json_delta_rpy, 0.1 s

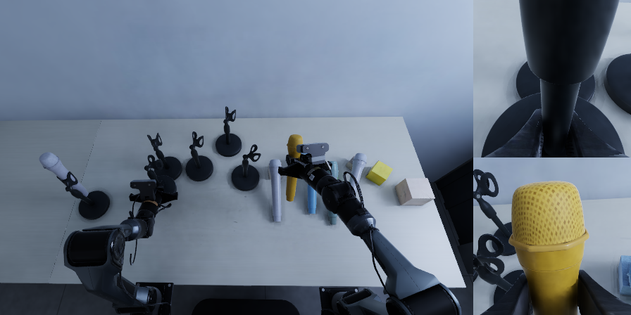R 400 -148 251, 77 32 -56, 22 -95 -23, 36. L 375 324 86, 86 5 -51, 5 -100 -1, 16. Camera 4 1 967, 48 4 -87, 2 -100 -3

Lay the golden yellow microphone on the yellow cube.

{"right": {"position": {"x": 1.6, "y": -14.3, "z": -6.1}, "rotation": {"roll": -0.6, "pitch": 1.6, "yaw": -1.6}, "grip": 0.00}, "left": {"position": {"x": 3.3, "y": 10.7, "z": 0.7}, "rotation": {"roll": 0.0, "pitch": 0.1, "yaw": 0.8}, "grip": 0.00}}
